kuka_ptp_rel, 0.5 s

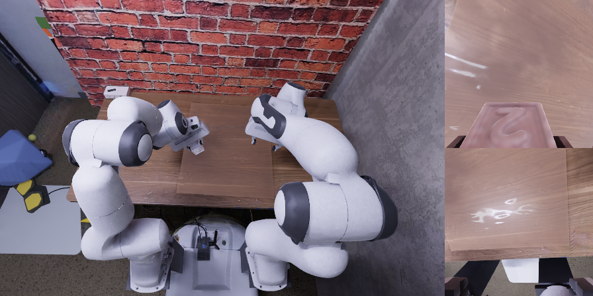R joints 0 -16 -4 -142 14 109 47, 377 -231 284, -27 25 -93, -24 -95 -19, 78. L joints 6 20 -20 -131 -33 140 41, 476 76 113, -19 -43 -88, 34 -87 35, 52. Camera -125 -31 1111, 51 -2 -86, -1 -100 2

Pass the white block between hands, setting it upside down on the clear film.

R: PTP_REL {A1 -0.84, A2 15.97, A3 -2.23, A4 13.67, A5 11.59, A6 -11.93, A7 4.12}
L: PTP_REL {A1 8.57, A2 -3.80, A3 -5.81, A4 -1.27, A5 -19.53, A6 -6.39, A7 20.17}
L: GRIP(47.5)
